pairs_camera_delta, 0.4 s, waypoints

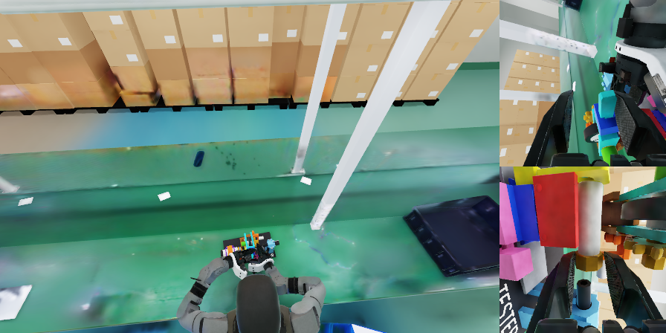R 42 412 1035, -41 -49 77, -5 -83 -55, 26. L 19 397 917, 88 -12 46, -12 88 46, 36. Camera 1129, -1 -66 -75

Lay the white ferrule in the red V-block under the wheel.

R: position x=-4 y=+4 z=-1 rotation rx=-0.6 ry=-0.5 rz=-0.8 grip=-26 | L: position x=+0 y=+0 z=+0 grip=-1
